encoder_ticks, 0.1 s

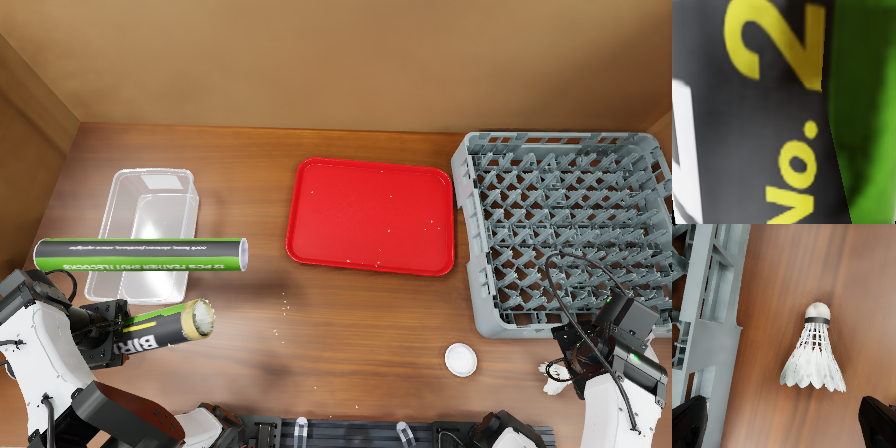R joints -35 60 45 -56 17 40, 151 -410 140, 8 -41 -91, -98 -21 1, 74. L joints 54 90 69 -72 2 -48, 162 449 134, 0 -7 -100, 98 19 -1, 68. Camera 75 54 891, 41 0 -91, 3 -100 1
1655,2729,2555,1412,2244,2506,74,2660,3071,2833,1224,2071,1505,68

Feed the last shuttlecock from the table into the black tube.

1626,2718,2524,1426,2259,2542,74,2660,3071,2833,1224,2071,1505,27
